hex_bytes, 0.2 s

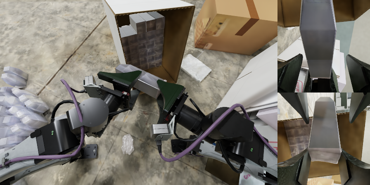R 73 343 149, -80 15 58, 1 -97 26, 49. L 1 339 169, 42 22 88, 0 -97 24, 87. Camera 728, 2 93 37, 100 -3 0

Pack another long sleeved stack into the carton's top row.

70885279077276289BEB487C7BD6CF7D67C5883000
